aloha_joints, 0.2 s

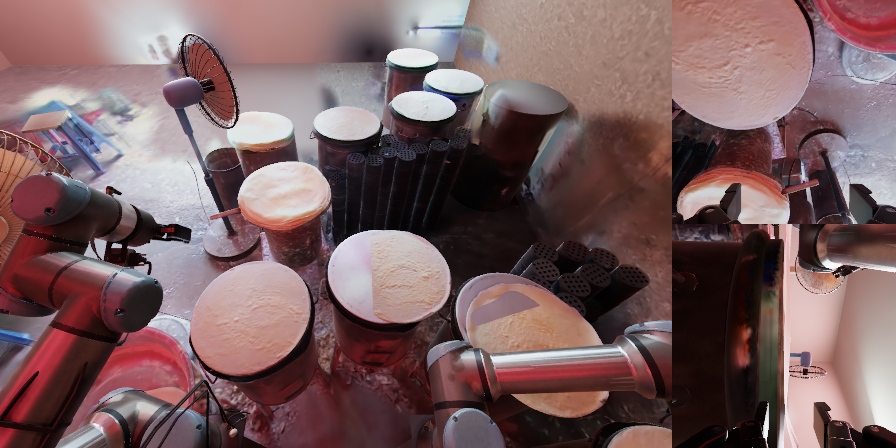R joints -3 -25 52 -27 -63 -90, 226 -816 822, 50 87 0, 0 0 100, 40. L joints 73 -126 113 -104 -81 -15, 374 375 1163, 48 3 -88, -1 100 2, 87. Camera -60 -31 1703, 67 1 -75, 0 -100 -1
[1.275, -2.201, 1.969, -1.810, -1.412, -0.260, 1.00, -0.057, -0.435, 0.903, -0.469, -1.102, -1.566, 0.45]

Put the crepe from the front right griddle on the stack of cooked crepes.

[1.275, -2.201, 1.969, -1.810, -1.412, -0.260, 1.00, -0.051, -0.454, 0.936, -0.487, -1.098, -1.566, 0.45]
